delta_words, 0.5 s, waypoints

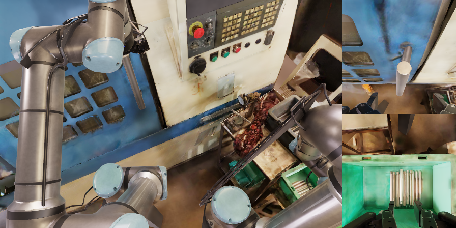R 563 1088 271, 0 100 -1, -37 0 93, 36. L -194 530 542, -11 96 27, 93 0 38, 88. Camera 1307, -8 84 53, 100 10 0

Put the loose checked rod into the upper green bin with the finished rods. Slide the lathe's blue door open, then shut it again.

R right 0 cw 1 close 1 L up 2 near 1 tipaway 0 close 1
